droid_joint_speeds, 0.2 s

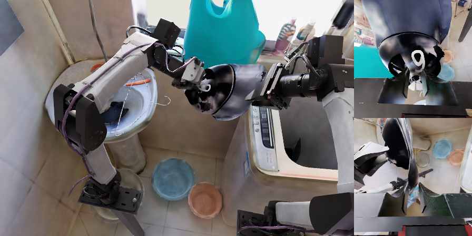R joints 6 75 89 -66 -34 26, 265 -136 797, 46 60 -66, 4 -75 -66, 25. L joints -21 94 94 -56 52 85, 326 21 760, 3 -86 -51, -83 26 -50, 28. Camera -200 -7 1288, 58 12 -80, 19 -98 0

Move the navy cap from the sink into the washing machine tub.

[-0.01, 0.00, 0.00, -0.01, -0.03, 0.00, 1.00, 0.00, 0.00, 0.00, 0.00, 0.00, 0.00, 1.00]
